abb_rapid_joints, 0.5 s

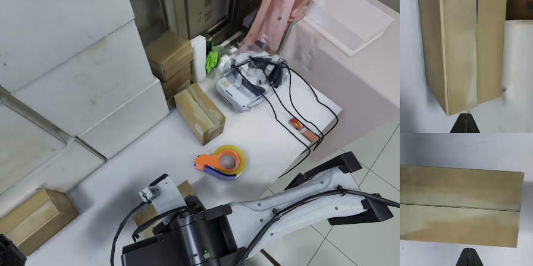R joints 65 102 107 -86 22 68, 206 9 228, 40 -3 -92, -8 -100 0, 0. L joints 3 96 98 -62 -6 -87, 407 317 235, 48 13 -87, 88 -1 48, 0. Camera 145 -5 750, 30 -28 -91, -69 -73 0
T_ROB_R: MoveAbsJ [65.0,102.1,107.3,-86.4,22.1,67.6], vmax, fine, tool0;
T_ROB_R: g_MoveTo 0.0;
T_ROB_L: MoveAbsJ [2.6,96.2,97.6,-62.3,-6.3,-86.8], vmax, fine, tool0;
T_ROB_L: g_MoveTo 0.0;

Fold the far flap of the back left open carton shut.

T_ROB_R: g_MoveTo 41.7;
T_ROB_L: MoveAbsJ [2.5,96.0,97.8,-62.4,-6.3,-87.0], vmax, fine, tool0;
T_ROB_L: g_MoveTo 41.7;
